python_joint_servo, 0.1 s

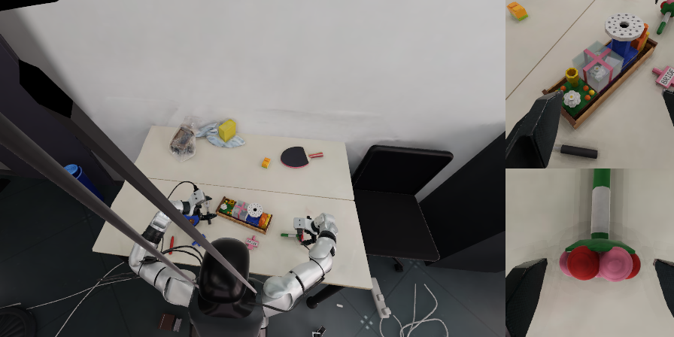R joints -78 -68 98 55 45 -25 73, 298 -272 39, 2 35 -94, 100 -4 0, 79. L joints -48 70 -15 -7 -51 43 -48, 323 122 173, 39 -77 -50, -89 -45 0, 77. Camera -119 -57 1012, 62 3 -79, 8 -100 3
right.servo_j([-1.366, -1.185, 1.713, 0.955, 0.788, -0.441, 1.280])
right.gripper.move(0.079)
left.servo_j([-0.830, 1.217, -0.255, -0.122, -0.890, 0.749, -0.841])
left.gripper.move(0.077)

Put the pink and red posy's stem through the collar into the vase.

right.servo_j([-1.366, -1.267, 1.734, 0.787, 0.741, -0.410, 1.126])
left.gripper.move(0.076)
